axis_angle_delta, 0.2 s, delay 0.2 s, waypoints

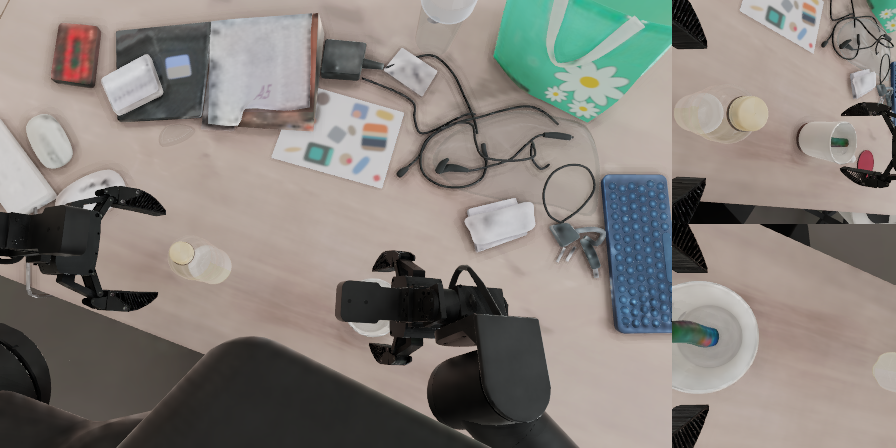R 184 -30 87, -10 33 -94, 96 28 0, 105. L 151 276 183, 20 -64 -75, -95 -30 0, 105. Camera 151 23 940, 16 6 -99, 34 -94 0

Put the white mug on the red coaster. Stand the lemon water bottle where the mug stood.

right position: -0.2 0.4 -0.4; rotation: -0.23 0.16 0.96 0.9
left position: 0.3 -1.2 -1.7; rotation: -0.42 -0.08 -0.90 1.1; gripper: 10.5
